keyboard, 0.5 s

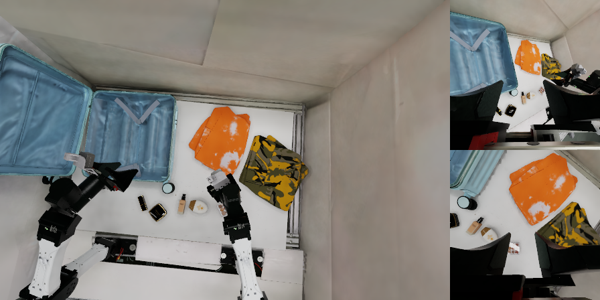R -5 968 16, -33 68 65, 86 -7 50, 58. L -349 800 69, 51 42 75, 83 -47 -30, 95. Camera 1170, 1 99 16, 100 -1 0

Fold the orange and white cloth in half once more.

R> a12 f51 w28 k2 q10 l7 x1
